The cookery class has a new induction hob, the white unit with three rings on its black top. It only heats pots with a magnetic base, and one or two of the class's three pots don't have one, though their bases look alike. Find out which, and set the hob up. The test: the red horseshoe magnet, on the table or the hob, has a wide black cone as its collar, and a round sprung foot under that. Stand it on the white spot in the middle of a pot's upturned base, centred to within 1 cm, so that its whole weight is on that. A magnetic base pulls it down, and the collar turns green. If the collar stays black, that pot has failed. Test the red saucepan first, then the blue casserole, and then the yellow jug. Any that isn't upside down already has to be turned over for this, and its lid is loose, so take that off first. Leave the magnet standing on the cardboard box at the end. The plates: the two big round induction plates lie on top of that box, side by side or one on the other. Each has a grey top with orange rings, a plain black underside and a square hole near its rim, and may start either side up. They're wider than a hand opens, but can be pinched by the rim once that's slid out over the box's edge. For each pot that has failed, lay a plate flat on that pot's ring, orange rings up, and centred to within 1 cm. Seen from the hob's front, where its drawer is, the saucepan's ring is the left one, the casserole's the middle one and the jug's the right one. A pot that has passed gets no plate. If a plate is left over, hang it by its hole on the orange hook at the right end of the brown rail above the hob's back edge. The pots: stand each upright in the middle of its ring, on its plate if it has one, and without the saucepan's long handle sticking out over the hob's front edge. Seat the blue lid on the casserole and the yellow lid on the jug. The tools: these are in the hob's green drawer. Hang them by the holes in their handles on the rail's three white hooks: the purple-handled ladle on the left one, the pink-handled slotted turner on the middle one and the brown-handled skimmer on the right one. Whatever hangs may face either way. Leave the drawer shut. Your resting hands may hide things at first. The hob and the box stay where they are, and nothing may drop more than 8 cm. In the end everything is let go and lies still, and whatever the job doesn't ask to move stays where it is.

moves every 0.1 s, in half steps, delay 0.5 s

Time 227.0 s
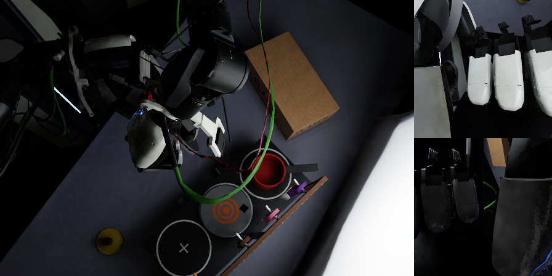C574 R475647307545586474418527449045 L489652292503585553419533451008

hold
hold
hold
R507510495
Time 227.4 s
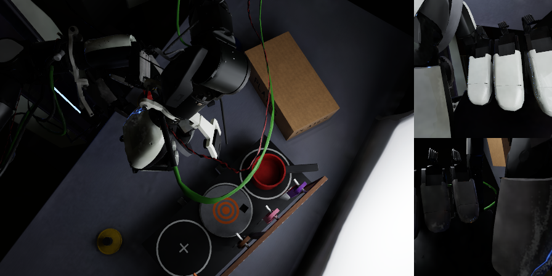C574 R475647307545586474418527449045 L487652291499586551418528450008

R512518490
R516522484
R515524482
R513520482
R508516485
R508512487
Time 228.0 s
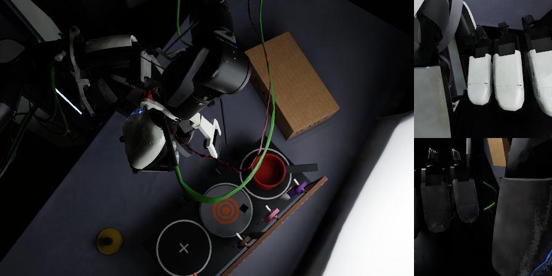C574 R476647307545586475419528449045 L487652291498586551418528450008

R508512489
R508512487
R508514489
R503508490500502502460
